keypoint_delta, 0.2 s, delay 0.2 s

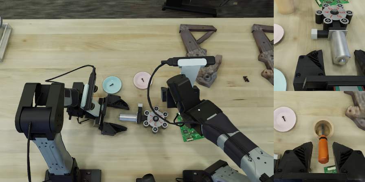R 139 802 331, -2 76 65, 100 -1 4, 43. L -57 878 245, 95 31 -9, -9 0 -100, 69. Camera 893, -1 93 38, 100 1 0

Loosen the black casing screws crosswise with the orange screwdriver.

R501505500499499498490500500 L500502499501498506500499497
